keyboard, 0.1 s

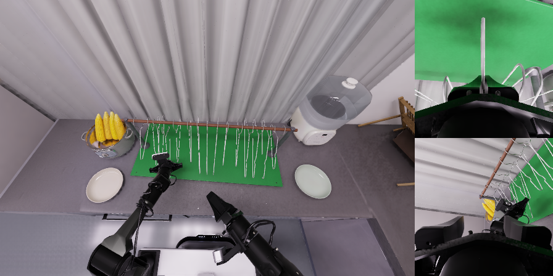R 21 448 70, -62 21 75, 31 95 -1, 60. L -221 741 308, -13 70 71, -98 -1 -18, 2. Camera 865, 0 85 53, 100 0 0

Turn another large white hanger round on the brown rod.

L> a2 r7 s20 e2 j2 x2
